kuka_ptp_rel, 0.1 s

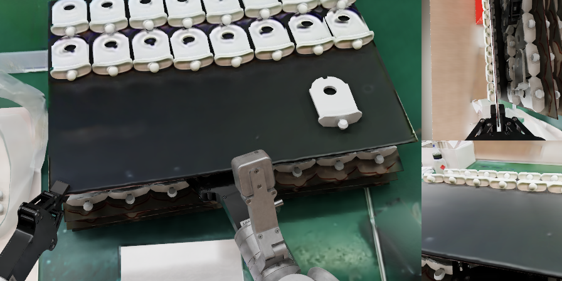R joints -5 8 -36 -89 9 2 -20, 477 -5 88, 94 27 -22, 28 -96 0, 70. L joints 24 15 -8 -104 71 -34 -4, 420 201 140, 86 -47 -17, -20 0 -98, 4. Camera 118 40 905, 42 -5 -91, -11 -99 0

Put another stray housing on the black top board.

R: PTP_REL {A1 -0.03, A2 0.02, A3 0.00, A4 0.05, A5 0.00, A6 -0.10, A7 0.01}
R: GRIP(70.3)
L: GRIP(0.0)
